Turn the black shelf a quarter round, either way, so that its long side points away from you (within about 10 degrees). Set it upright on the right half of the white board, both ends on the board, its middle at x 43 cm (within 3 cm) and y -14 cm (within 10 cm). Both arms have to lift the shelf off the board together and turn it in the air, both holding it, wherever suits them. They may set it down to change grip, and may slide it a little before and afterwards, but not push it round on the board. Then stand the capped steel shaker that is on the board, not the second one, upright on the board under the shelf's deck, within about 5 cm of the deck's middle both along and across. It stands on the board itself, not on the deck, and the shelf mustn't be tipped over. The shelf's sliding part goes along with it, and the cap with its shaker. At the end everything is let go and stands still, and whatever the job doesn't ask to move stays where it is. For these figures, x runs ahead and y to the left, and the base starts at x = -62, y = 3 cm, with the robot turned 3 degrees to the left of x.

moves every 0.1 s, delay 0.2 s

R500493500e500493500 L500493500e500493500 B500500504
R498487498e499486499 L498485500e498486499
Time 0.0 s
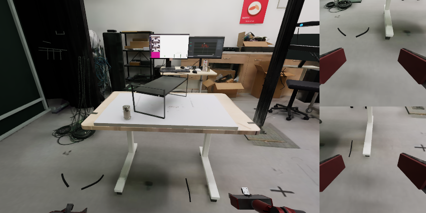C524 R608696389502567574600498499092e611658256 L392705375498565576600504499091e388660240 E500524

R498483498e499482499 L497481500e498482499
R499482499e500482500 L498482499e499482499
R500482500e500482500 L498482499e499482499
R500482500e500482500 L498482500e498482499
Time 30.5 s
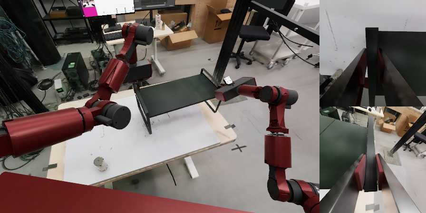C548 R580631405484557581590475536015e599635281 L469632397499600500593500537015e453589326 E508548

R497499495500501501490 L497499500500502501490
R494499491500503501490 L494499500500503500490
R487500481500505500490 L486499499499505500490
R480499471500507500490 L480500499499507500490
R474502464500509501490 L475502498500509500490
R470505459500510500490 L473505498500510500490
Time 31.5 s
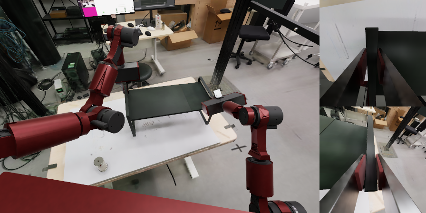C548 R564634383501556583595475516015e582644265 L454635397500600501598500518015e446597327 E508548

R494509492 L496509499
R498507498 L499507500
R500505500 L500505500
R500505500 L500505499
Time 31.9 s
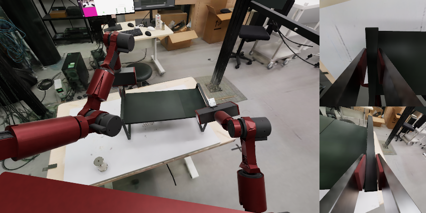C548 R560639377505556583596474512015e576646258 L451640396500600500599500513015e443601327 E508548

R500504500 L500504500
R500503500 L500503500
R500502500500500501530 L500501500500500500530
R500501500500500501530 L500500500500500500530
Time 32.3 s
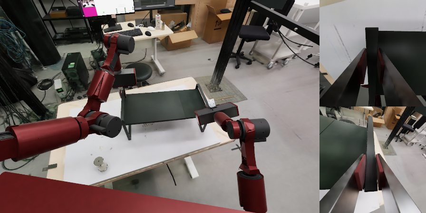C548 R560640377505555583596474512015e577647257 L451641396500600501599500513015e443602326 E508548

R500501500499499499513 L500500499500500501514
hold
hold
hold
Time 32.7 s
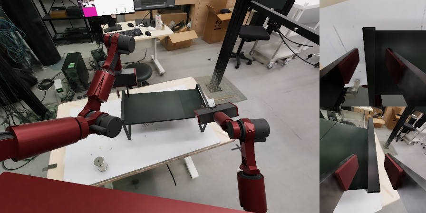C548 R559640378504555583597476511044e577647257 L452641396500600501599500512044e443602326 E508548

R500501503498500500500 L500500496503499501500
R499500507497501501500 L501500493506500502500
R497499517494501501500 L502501484512501505500
R497500524491502502500 L503500476517501508500
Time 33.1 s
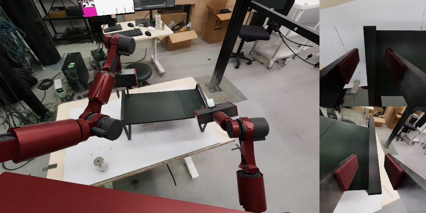C548 R558641379504557582596477512044e576645261 L452641395499600506599501512044e445607321 E508548

R496498529490502503500 L505502469519501509500
R495499531489502503500 L504502467521502509500
R495498532489502503500 L504503467522503509500e492550446
R495498532489502503500 L504502467522503509500e483546447
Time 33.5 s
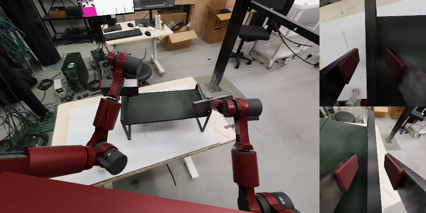C548 R557642391504569572598482512044e573635275 L452640384486593535599510512044e447625303 E508548

R496498529489501503500 L504502469519504509500
R496498527490501502500 L503502471518504509500
R498497519493501501500 L502501480513503506500
R498497511496500501500 L501502487507502504500
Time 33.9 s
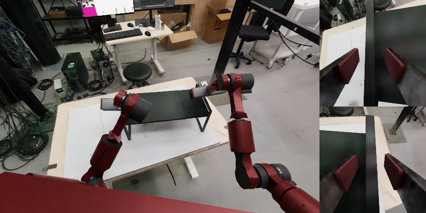C548 R556642402503580561598488512044e571622290 L454640373479577560598518512044e443640286 E508548

R499498505 L500500495503500502500
R499498501
hold
hold
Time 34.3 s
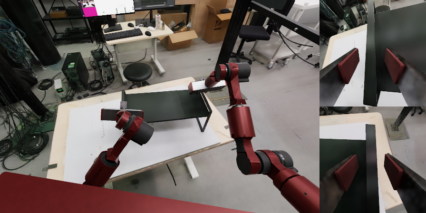C548 R556642406502583556599489512044e572615296 L455641368476569568597522512044e437646277 E508548

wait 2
R500499500500500500460 L500500499500500500460
R500499500500500500460 L500500500500500500460
R500500500500500500481 L500499500500500500481
R500500500500500500486 L500499500500500500486
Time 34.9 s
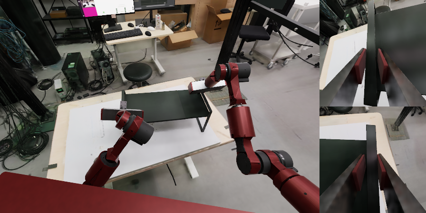C548 R556642406502583556599489512015e572615296 L454641368476569568597521513015e437646277 E508548

R500500500500500500486 L500500500500501500485
R500499500500500501486 L500500500500501500485
R500495500 L499495500
R501491500 L498490500
R502482499500501500490 L498482502
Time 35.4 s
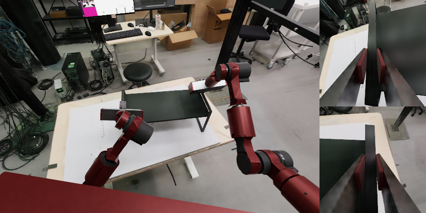C548 R556642406502583555599490513015e572614296 L454641368476569568597521513015e438646278 E508548

R502474498501502499490 L499475504500502500490
R505478493501506500490 L499478512500506500490
R508484488500509500490 L497485519500509500490
R511492480500514500490 L498491529500514500490
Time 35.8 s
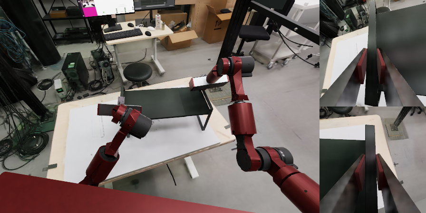C548 R557634404504583555599489509015e570613297 L453633370479570568597521508015e438644284 E508548

R511497474501517501490e483511485 L498496537501517500490
R510500468501521501490e478511481 L501498544501520500490
R508500463500523500490 L504498550500523500490
R504499462500524500490 L508497552500524501490
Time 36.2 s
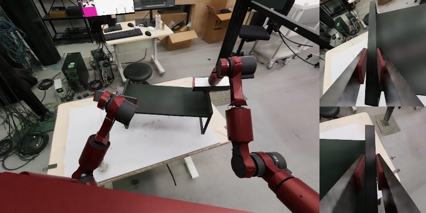C548 R561632393518583552598489484015e565616292 L453632386497570571597521484015e430641294 E508548

R501499462500524501490 L511497552501524500490
R496499462501525501490 L516496551501525500490
R492499463501525500490 L520496551501525500490
R488499465500524500490 L524495549501524500490
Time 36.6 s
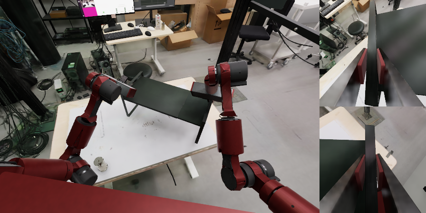C548 R562632378534584543588489453015e557618287 L458632406520570568586520454015e419636307 E508548

R485498467500524500490 L528495546501524500490
R481499470501524500490 L532496543501524500490
R478501472501523500490 L534496540501523500490
R480506478501520500490 L530501532501520500490
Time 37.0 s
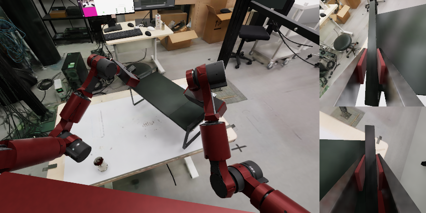C548 R556633361549583526561488422015e546614282 L471633428546570554560519423015e411619325 E508548

R481510484501516500490 L528506525501517499490
R485513489500512500490 L522510518501512499490
R489515493500509500490 L517510513501509500490
R494512496500504500490 L510508507501505500490
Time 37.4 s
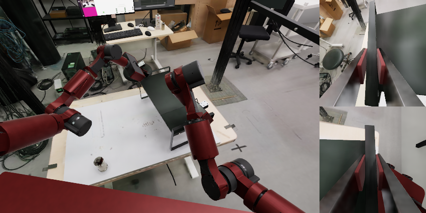C548 R547637353555583513539489409015e540610281 L483637440559569541539520410015e413602336 E508548

R498507499501502500490e495500494 L504503503
R500505501 L502504500
R500505501 L501503500
R501503501 L500502500
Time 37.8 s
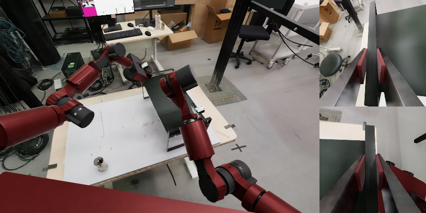C548 R546641351555583510535488407015e538609280 L485640441561569539535521409015e416596338 E508548

R501502500 L500502499
L501501499
hold
hold
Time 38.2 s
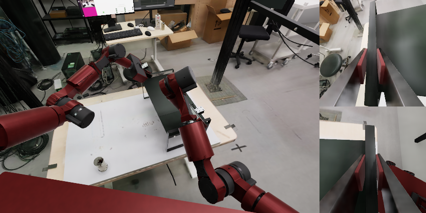C548 R545642351555583511535489407015e538609279 L485641442561569539535521409015e416596338 E508548

hold
R500500501500500501526 L500499500499500500525
R500500501500500501526 L500499500500500500525
R500499500500499500511 L501498500500500500511
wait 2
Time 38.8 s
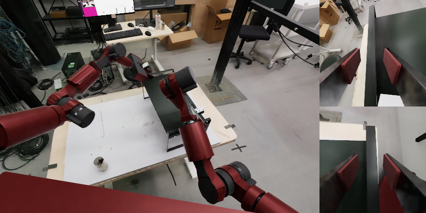C548 R545642352555583512534491406040e538609279 L487639442562568539534521408039e417596338 E508548

hold
R501497501 L499496500500500500540
R503494501 L498491500500500500540
R507488502 L496482498500500500528
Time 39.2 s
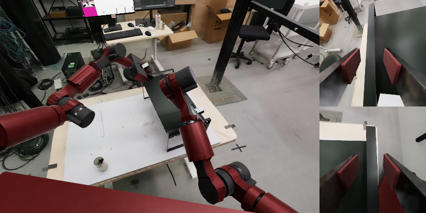C548 R545641352554583512535490407040e538609279 L486640441562569538534520408064e416596339 E508548

R509483504500500499500 L493474497500500500512
R513478506 L490476492500501499500
R516474506501500498500 L489479487
R520477508 L487488480500502498500
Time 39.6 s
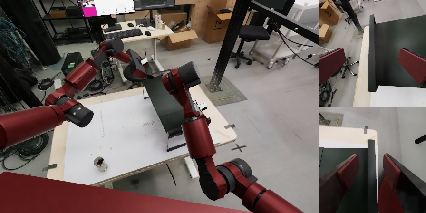C548 R549635354555582512535490407040e539608282 L485629439563568538533521408091e413598338 E508548

R523482509501499498500 L485497474500502496500
R527488510501497498500 L481502465499502495500
R530494510502495498500 L479502459499503495500
R533498510503493498500e511516496 L475503453499504494500
